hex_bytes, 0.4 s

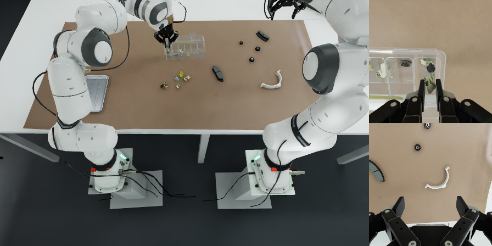R 418 650 819, 6 100 -6, 100 -6 -4, 87. L -116 909 938, -2 100 0, -100 -2 -8, 18. Camera 987, -2 90 43, 100 2 0

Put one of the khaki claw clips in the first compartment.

8008008008008008000007F77F97FC800800800FFF
